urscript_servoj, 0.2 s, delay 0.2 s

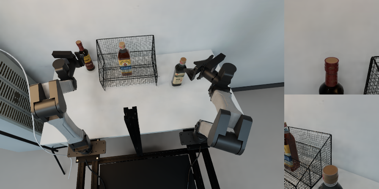R joints -24 62 27 30 -56 -3, 330 -293 233, 84 54 -5, 54 -84 -2, 74. L joints 10 103 50 54 17 -1, 512 337 204, 99 -13 1, -13 -99 1, 55. Camera -178 1 893, 49 -3 -87, -10 -100 -2
servoj([-0.4154, 1.0893, 0.4704, 0.5288, -0.9803, -0.0555]) # right
rq_move(0) # right
servoj([0.1693, 1.7926, 0.8720, 0.9376, 0.3046, -0.0129]) # left
rq_move(66) # left

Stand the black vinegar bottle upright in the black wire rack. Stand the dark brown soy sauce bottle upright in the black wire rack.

servoj([-0.3317, 1.1737, 0.5047, 0.5873, -0.8967, -0.0436]) # right
rq_move(31) # right
servoj([0.1483, 1.8874, 0.9935, 0.9040, 0.2836, -0.0120]) # left
